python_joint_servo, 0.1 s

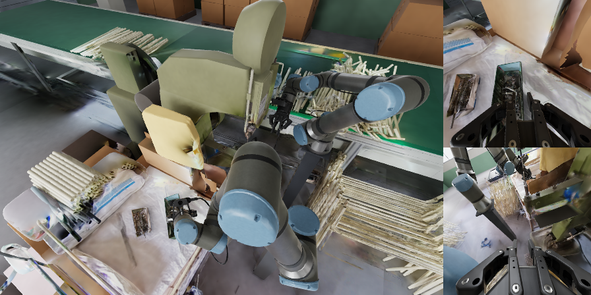R joints 51 -121 144 -78 -58 -120, 247 -152 196, -2 73 -68, 94 -23 -27, 29. L joints 105 -61 136 -190 -118 55, 483 444 56, 49 -38 -78, -71 -70 -11, 29. Camera 123 682 984, 32 -57 -76, -87 -49 0
right.servo_j([0.884, -2.120, 2.521, -1.359, -1.010, -2.096])
right.gripper.move(0.029)
left.servo_j([1.832, -1.073, 2.370, -3.317, -2.057, 0.964])
left.gripper.move(0.029)

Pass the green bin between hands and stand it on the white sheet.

right.gripper.move(0.030)
left.servo_j([1.863, -1.187, 2.378, -3.195, -2.071, 0.996])
left.gripper.move(0.030)
